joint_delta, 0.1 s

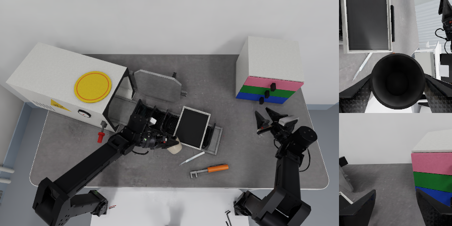R joints -36 73 37 23 -59 0, 358 -378 222, 90 40 -17, 36 -91 -21, 55. L joints -33 80 52 -13 43 -44, 235 -4 180, 4 -88 -48, -20 -48 85, 64. Camera -3 3 982, 42 0 -91, 0 -100 0

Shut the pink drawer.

R492446458524432543508 L493536516560535417493
